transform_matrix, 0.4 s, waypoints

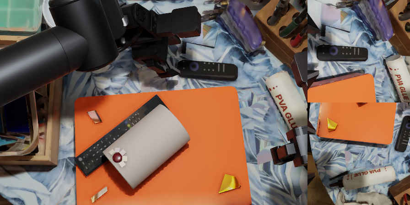R 239 -249 227, 0 0 -100, 13 -99 0, 62. L 474 -58 82, -4 -50 -87, -100 9 -1, 61. Camera 140 1 998, 25 -1 -97, -5 -100 0
right matrix: 0.991 0.134 0.000 0.239 0.134 -0.991 0.001 -0.249 0.000 -0.001 -1.000 0.227; gripper: 0.062
left matrix: -0.080 -0.996 -0.038 0.474 -0.862 0.088 -0.499 -0.058 0.501 -0.007 -0.866 0.082; gripper: 0.061

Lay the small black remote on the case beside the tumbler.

right matrix: 0.991 0.134 0.003 0.240 0.134 -0.991 0.001 -0.250 0.003 -0.001 -1.000 0.228
left matrix: -0.120 -0.991 -0.064 0.470 -0.855 0.136 -0.500 -0.080 0.504 -0.005 -0.864 0.024; gripper: 0.062
